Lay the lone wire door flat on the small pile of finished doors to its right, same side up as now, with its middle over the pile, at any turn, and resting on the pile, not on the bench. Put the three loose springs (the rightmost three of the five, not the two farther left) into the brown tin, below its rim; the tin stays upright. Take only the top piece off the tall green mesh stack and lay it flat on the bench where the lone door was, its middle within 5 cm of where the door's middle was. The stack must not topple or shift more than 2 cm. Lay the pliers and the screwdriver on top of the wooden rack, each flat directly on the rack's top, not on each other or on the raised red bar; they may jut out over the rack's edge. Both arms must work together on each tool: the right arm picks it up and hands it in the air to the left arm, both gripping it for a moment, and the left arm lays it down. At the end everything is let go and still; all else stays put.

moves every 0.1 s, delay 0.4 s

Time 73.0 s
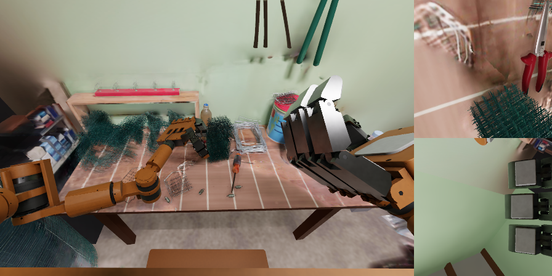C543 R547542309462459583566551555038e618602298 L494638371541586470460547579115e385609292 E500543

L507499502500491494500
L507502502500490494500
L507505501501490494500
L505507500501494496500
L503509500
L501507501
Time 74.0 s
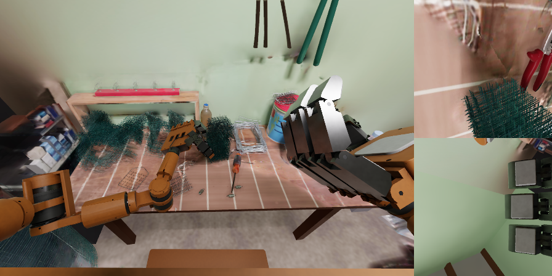C543 R547542309462459583566551555038e618602298 L498640372554581478453551572115e395616287 E500543

L502498494500495498500
L503499495500495498500
L503499495500495498500
L503498495500495499500
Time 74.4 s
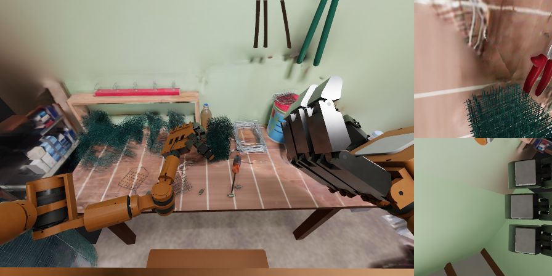C543 R547542309462459583566551555038e618602298 L498642371557580481451552570115e397618286 E500543

L504498496500495499500
L503495499500497499500
L500492502
L500489504
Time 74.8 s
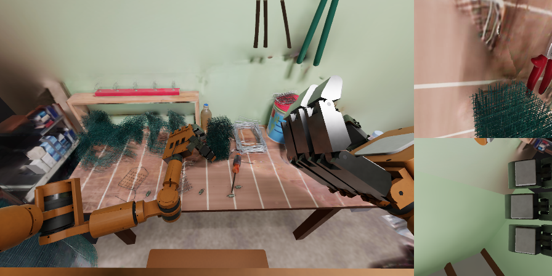C543 R547542309462459583566551555038e618602298 L499641368560579485447553566115e402620283 E500543

L502487506
L502487506
L501493503
L500498501
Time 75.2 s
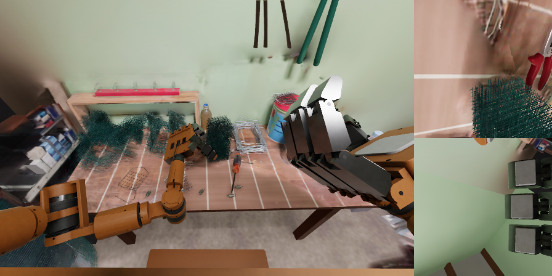C543 R547542309462459583566551555038e618602298 L500639368561578488445553565115e405620283 E500543

hold
hold
hold
L505501501502503497500
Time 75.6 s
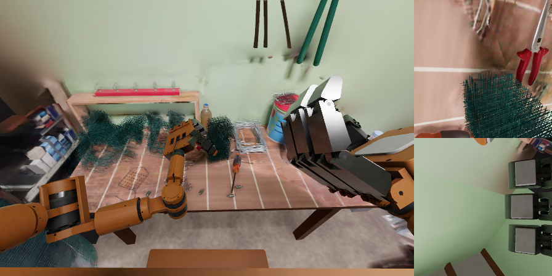C543 R547542309462459583566551555038e618602298 L500635370561578488445553564115e405619284 E500543

L509501503504506495500
L510502504504508495500
L509504505504508495500
L505502503503504497500
L503505502502503499500
L505507503502504497500
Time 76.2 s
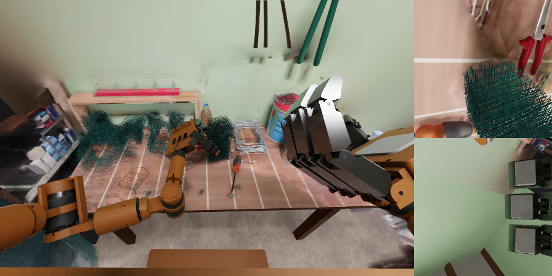C543 R547542309462459583566551555038e618602298 L504635371565575486452554569115e404619285 E500543

L504506502502503498500
L501506501
L500507500
L500507500
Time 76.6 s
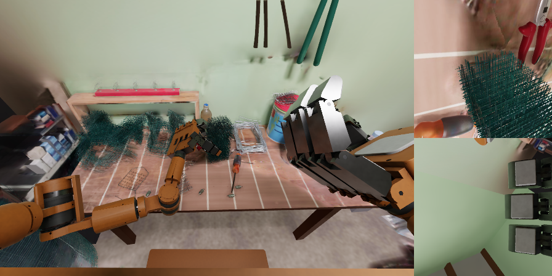C543 R547542309462459583566551555038e618602298 L506637372568571484461554575115e401618285 E500543

L500504500
L500504500
L500505500
L500503500
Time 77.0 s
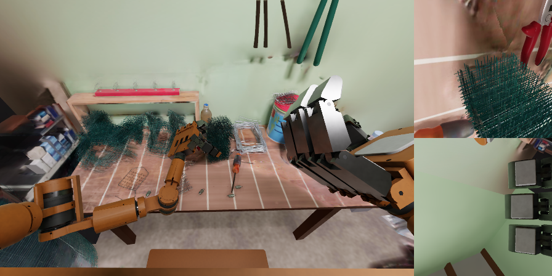C543 R547542309462459583566551555038e618602298 L506640373569571485462553576115e401619285 E500543

L501498499497497501500
L502496498494495502500
L504494498494494502500
L503494498494493502500
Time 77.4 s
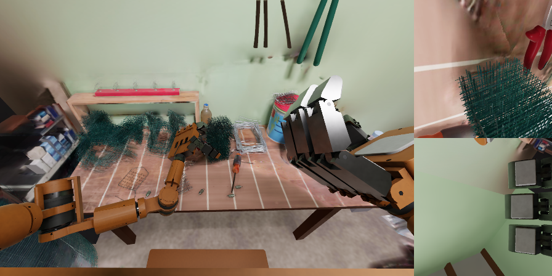C543 R547542309462459583566551555038e618602298 L506642373568571485462553576115e401619284 E500543

L502495498494493500500
L502496498495493500500
L501496498496493500500
L501496498497493499500
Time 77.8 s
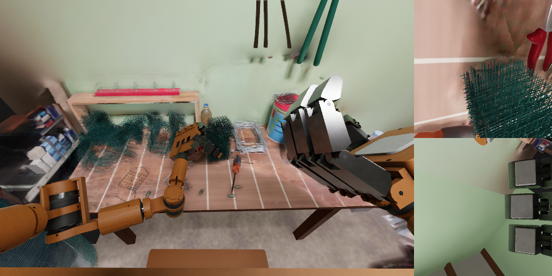C543 R547542309462459583566551555038e618602298 L507640372566573485454556569115e406619284 E500543

L500497498498492499500
L499498498499492499500
L500498498500493499500
L499498498500493498500
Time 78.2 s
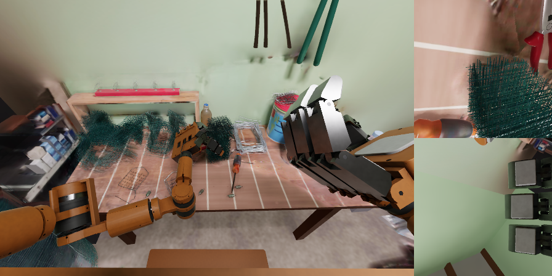C543 R547542309462459583566551555038e618602298 L507638371568572487447560560115e414619282 E500543

L499499498500495498500
hold
hold
hold
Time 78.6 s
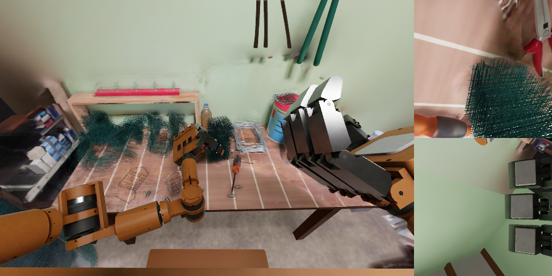C543 R547542309462459583566551555038e618602298 L507638371570571494442562553115e420620280 E500543

hold
L500497499501495496500
L499494498502492492500
L499493496502492491500
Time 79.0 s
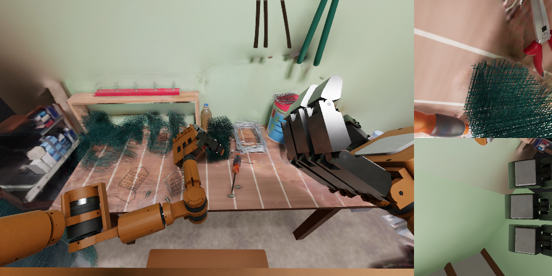C543 R547542309462459583566551555038e618602298 L507638370571570496441563551115e423620279 E500543

L498494496501492492500
L498495497500493494500
L499494497499494495500
L499494497496495497500
L499495497495496498500
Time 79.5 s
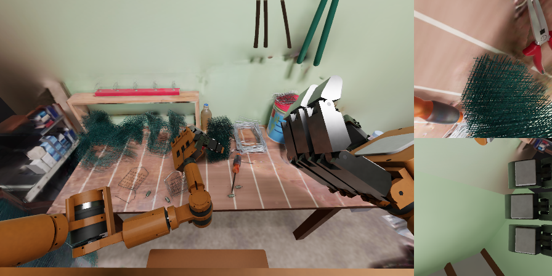C543 R547542309462459583566551555038e618602298 L506635369579561506444568546115e427620276 E500543

L499495498494498499500e504492507
L499495499492499500500e503490511
L497490500495500499500
L496487499499502499500
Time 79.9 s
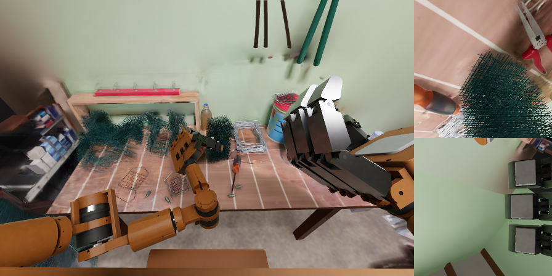C543 R547542309462459583566551555038e618602298 L506633368582557511444573539115e431620275 E500543

L498491499
L496493497501501500500
L495490494
L494489494502501501500e489498508
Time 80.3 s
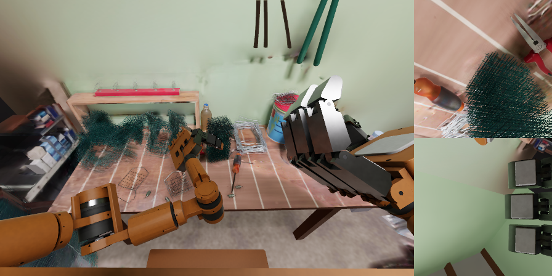C543 R547542309462459583566551555038e618602298 L505630367582557506445577533115e432617277 E500543

L494489493e487497510
L493489494502502500500
L496492496
L496494494501502501500
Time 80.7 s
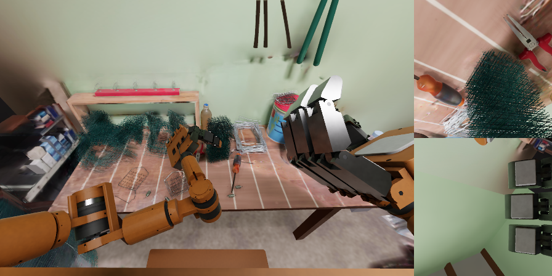C543 R547542309462459583566551555038e618602298 L503626366582557506445576534115e429618278 E500543

L495493491501503502500
L494492489501503501500
L494492490501503501500
L495493490501503501500
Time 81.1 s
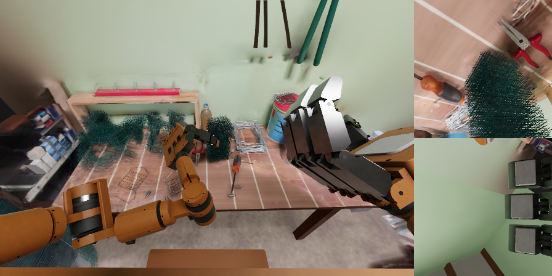C543 R547542309462459583566551555038e618602298 L501622363582557505446575538115e424618281 E500543

L494493490501502501500
L494493490501503501500e489496507
L494493490501503501500e488496508
L496494492
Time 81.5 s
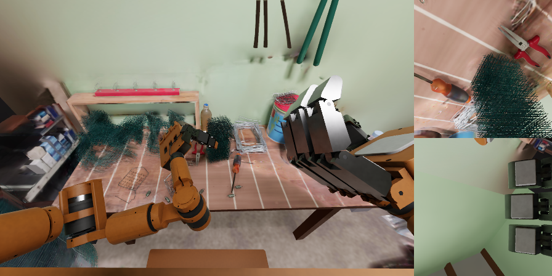C543 R547542309462459583566551555038e618602298 L499619359581558502446574541115e420619282 E500543

L498497497
hold
hold
hold
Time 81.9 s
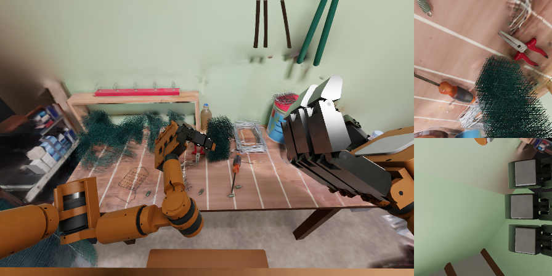C543 R547542309462459583566551555038e618602298 L497616354580560500447572544115e416618283 E500543

hold
L500498502500501501500e498499501
L499492509502503502500e495499502
L496484518505505502500e490499504
L492475526507506503500e486498505
L487466533509506506500e484497507
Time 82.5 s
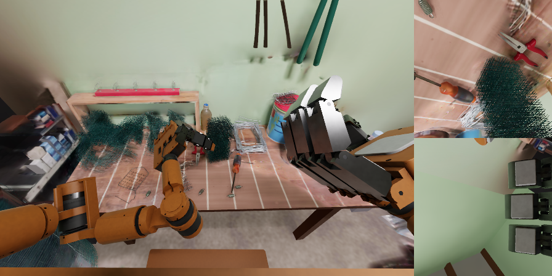C543 R547542309462459583566551555038e618602298 L496616354580560499446572544115e415618284 E500543

L482458536512507507500e481495508
L476450538515507508500e477495508
L471444537517506511500e476494508
L467440533519505513500e476493508
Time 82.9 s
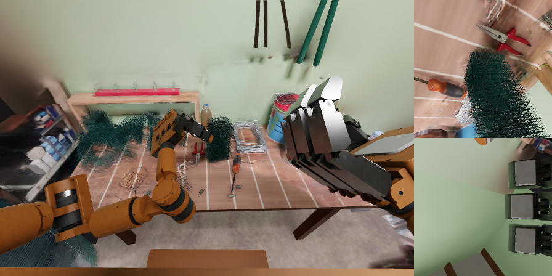C543 R547542309462459583566551555038e618602298 L494608362576564498447565554115e410618285 E500543

L463438528520503514500e475492507
L462438523520502515500e476491507
L463441517519501515500e477492506
L466447511518500514500e480492504
